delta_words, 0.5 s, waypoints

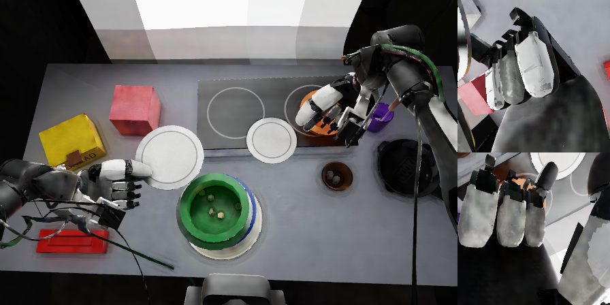R 141 674 323, -91 41 11, -42 -89 -15, 37, tips 43 103 67, 46 40 74, 26 75 5, 39 74 -10, 51 73 -28. L -199 699 225, 81 16 57, -13 99 -10, 3, tips 21 -86 73, 20 -55 74, 18 -73 13, 35 -73 3, 51 -72 -7. Camera 870, -3 93 36, 100 4 0

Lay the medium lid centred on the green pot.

R right 4 away 8 tipnear 6 cw 15 tipleft 4 open 6t500500500i500500500 L right 33 up 2 near 50 cw 15 close 3t500500500i500500500m500500500
